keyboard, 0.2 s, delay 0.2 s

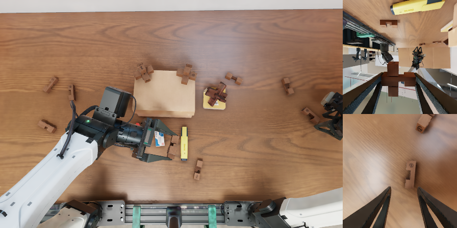R 501 661 141, -29 94 18, 68 7 73, 53. L -6 537 47, 90 36 -22, 24 0 97, 61. Camera 705, -1 97 25, 100 1 0

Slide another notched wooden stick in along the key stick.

R> d2 r1 x1 L> f1 x40
